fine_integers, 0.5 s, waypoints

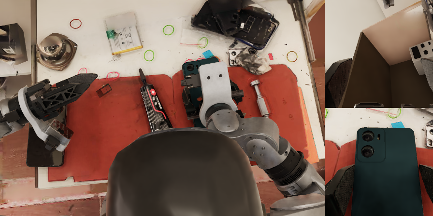R 269 -89 23, 73 2 -68, 8 -100 5, 74. L 255 122 136, 25 -95 18, 51 -3 -86, 82. Camera 44 20 731, 26 -3 -97, -10 -100 0
26868,-8907,2300,28690,1387,12438,7389,25549,12190,13612,2127,17040,-19057,8191

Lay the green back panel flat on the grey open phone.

26835,-8752,2257,28696,1393,12449,8220,25543,12174,13581,2199,17053,-19081,8220
